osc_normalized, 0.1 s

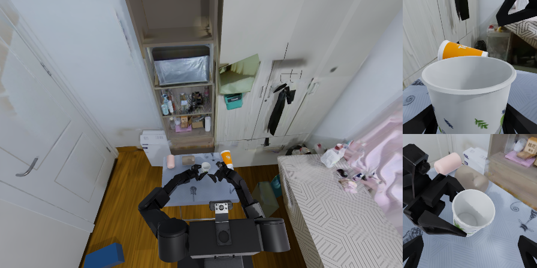R 455 -10 170, 58 68 -44, 76 -65 0, 100. L 500 49 101, 44 -89 -15, -90 -44 -4, 60. Camera -114 71 1222, 66 -1 -76, -4 -100 -2

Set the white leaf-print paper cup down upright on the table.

[0.013, 0.014, -0.005, -0.002, 0.003, 0.025, -0.99, -0.014, -0.002, -0.014, -0.034, -0.005, 0.037, -0.16]
